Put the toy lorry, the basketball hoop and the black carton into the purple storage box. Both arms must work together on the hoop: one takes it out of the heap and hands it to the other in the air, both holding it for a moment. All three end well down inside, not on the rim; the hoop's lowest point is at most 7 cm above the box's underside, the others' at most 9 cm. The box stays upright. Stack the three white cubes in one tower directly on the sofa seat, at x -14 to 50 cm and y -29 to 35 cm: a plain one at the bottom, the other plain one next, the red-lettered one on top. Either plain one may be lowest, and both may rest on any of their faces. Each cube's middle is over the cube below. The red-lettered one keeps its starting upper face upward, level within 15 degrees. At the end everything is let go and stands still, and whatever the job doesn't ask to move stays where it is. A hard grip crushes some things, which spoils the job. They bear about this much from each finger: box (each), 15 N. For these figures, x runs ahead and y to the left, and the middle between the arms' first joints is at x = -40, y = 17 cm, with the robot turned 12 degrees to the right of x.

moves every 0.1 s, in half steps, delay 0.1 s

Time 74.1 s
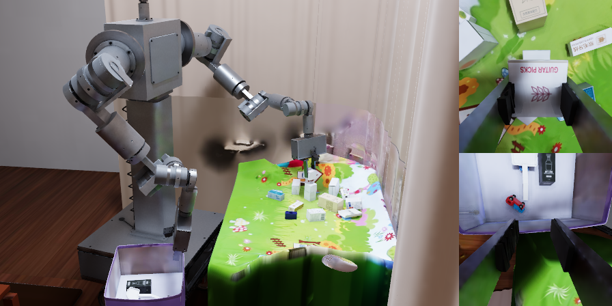C520 R456714587479596519497480598034e445658646 L592705731507599487414499448033e543638809

L502504499496498500500
L501504497
L501504497499500498500
L501502497497500497500
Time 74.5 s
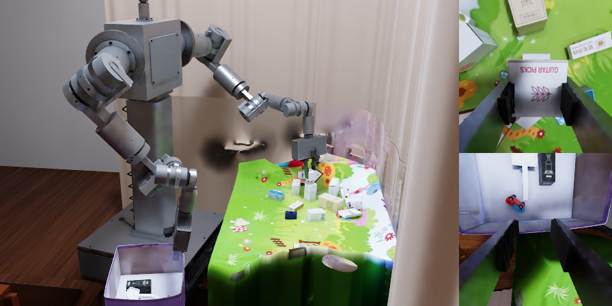C520 R456714587479596519497480598034e445658646 L592706731508599485415499448033e543639810

L501504497
L502504499
L503504497497500499500
L502504495
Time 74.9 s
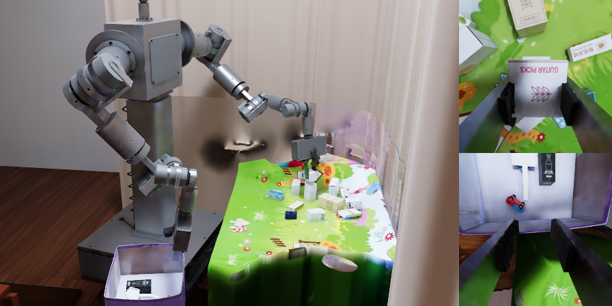C520 R456714587479596519497480598034e445658646 L593707730509598483415499448033e543640811

L502504499497500499500
L501502497
L502504499497498499500
hold
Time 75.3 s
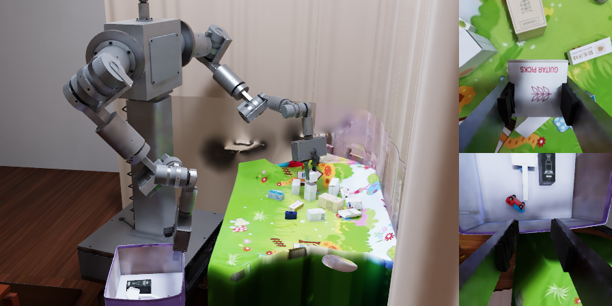C520 R456714587479596519497480598034e445658646 L593707729510598481415498448033e542640811

hold
hold
hold
L500506500
L500514500
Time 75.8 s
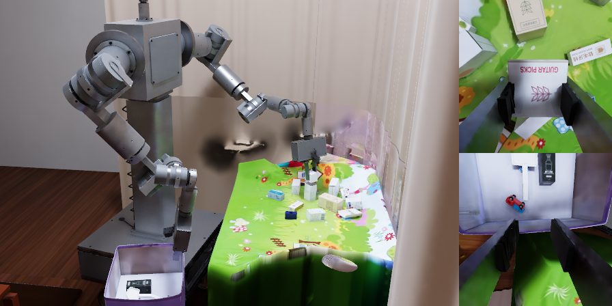C520 R456714587479596519497480598034e445658646 L593708729510598481415498447033e542641812

L498514501
L498510501
L500506500
L500504500
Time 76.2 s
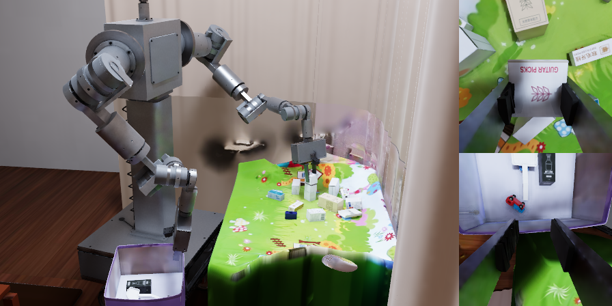C520 R456714587479596519497480598034e445658646 L593710729510598481415498447033e542642812

L500502500500500500523
L500500500500500500523
L499500498500500500505
hold
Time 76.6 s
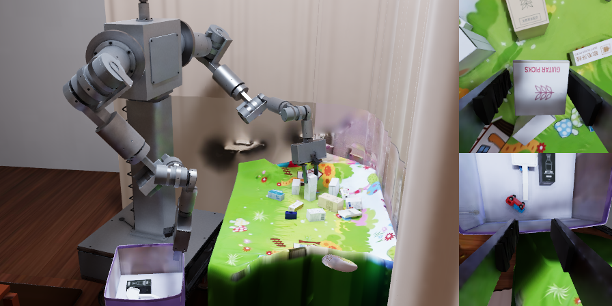C520 R456714587479596519497480598034e445658646 L593711729510598481415498447055e542641812

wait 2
L500466500
L500434500
L502426499
L502424499
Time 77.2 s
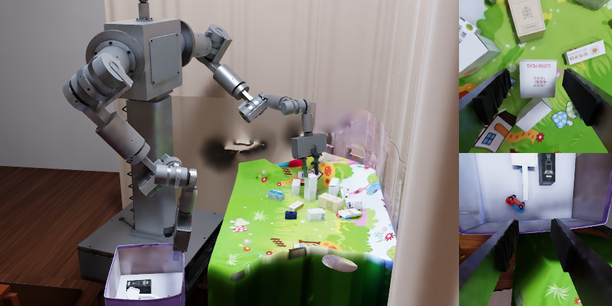C520 R456714587479596519497480598034e445658646 L593701729510598481415498447055e544640812

L501424497
L501424497
L501458497
L501492497
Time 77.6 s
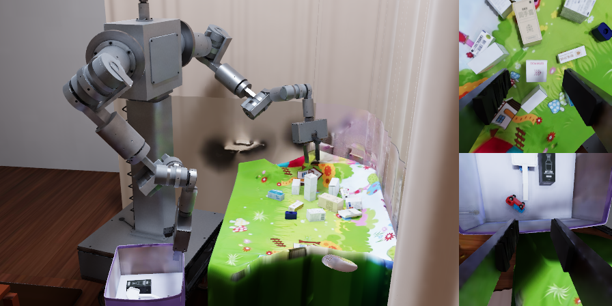C520 R456714587479596519497480598034e445658646 L593686729510598481415499447055e547635811

hold
hold
hold
hold
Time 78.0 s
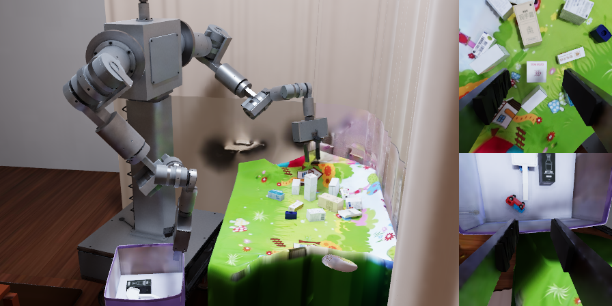C520 R456714587479596519497480598034e445658646 L593686729510598481415498447055e547635811

hold
hold
hold
hold
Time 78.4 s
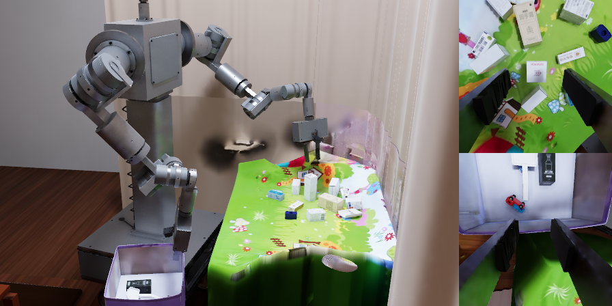C520 R456714587479596519497480598034e445658646 L593686729510598481415498447055e547635811

hold
hold
hold
hold
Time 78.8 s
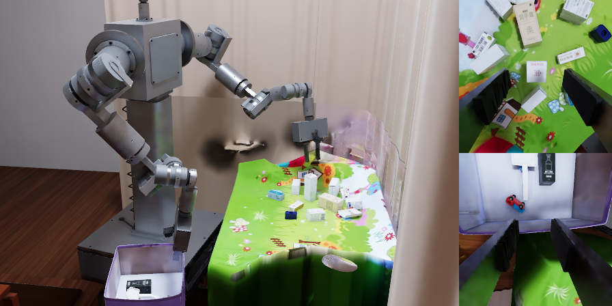C520 R456714587479596519497480598034e445658646 L593686729510598481415498447055e547635811

done
